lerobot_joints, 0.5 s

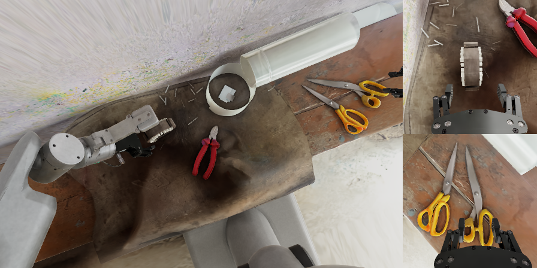R joints -13 62 -6 -65 16 0 56, 319 -505 124, 34 38 -86, 75 -67 0, 41. L joints -44 49 73 -80 -16 24 -49, 410 190 129, 8 -42 -90, -98 -18 0, 69. Camera 318 56 767, 7 -3 -100, -34 -94 0
{"right_j1.pos": -12.8, "right_j2.pos": 62.1, "right_j3.pos": -6.4, "right_j4.pos": -64.7, "right_j5.pos": 16.3, "right_j6.pos": 0.4, "right_j7.pos": 56.0, "right_grip.pos": 59, "left_j1.pos": -43.6, "left_j2.pos": 48.8, "left_j3.pos": 72.9, "left_j4.pos": -80.1, "left_j5.pos": -15.7, "left_j6.pos": 23.5, "left_j7.pos": -49.2, "left_grip.pos": 99}

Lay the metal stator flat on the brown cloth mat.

{"right_j1.pos": -12.8, "right_j2.pos": 62.1, "right_j3.pos": -6.4, "right_j4.pos": -64.7, "right_j5.pos": 16.3, "right_j6.pos": 0.4, "right_j7.pos": 56.0, "right_grip.pos": 60, "left_j1.pos": -42.5, "left_j2.pos": 42.7, "left_j3.pos": 74.0, "left_j4.pos": -72.4, "left_j5.pos": -14.4, "left_j6.pos": 20.9, "left_j7.pos": -47.2, "left_grip.pos": 99}
